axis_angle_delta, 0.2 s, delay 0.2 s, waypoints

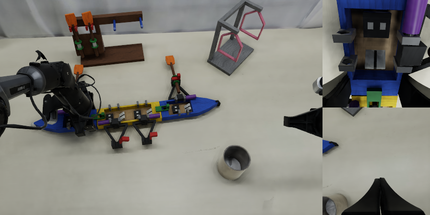R 268 -337 201, 58 -1 -82, -3 -100 -1, 0. L 367 197 28, 3 -17 -98, 100 9 2, 58. Camera -12 7 713, 52 -2 -85, -2 -100 2

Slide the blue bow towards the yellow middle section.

right position: 0.0 0.0 -0.1; rotation: -0.75 0.32 0.58 0.6
left position: -0.7 -3.4 -0.5; rotation: -0.03 0.68 -0.73 1.5; gripper: 4.5
